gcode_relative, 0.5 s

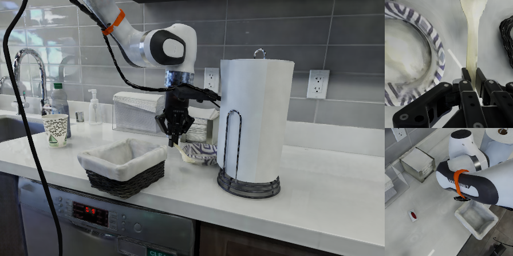R 573 -48 73, -10 1 -99, -91 41 10, 13. Camera 2 -456 290, 83 50 -23, 52 -85 3

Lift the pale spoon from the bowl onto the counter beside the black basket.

G91 G1 X-21.5 Y-38.7 Z-21.6 A-6.1 B1.2 C-29.1 S0.0
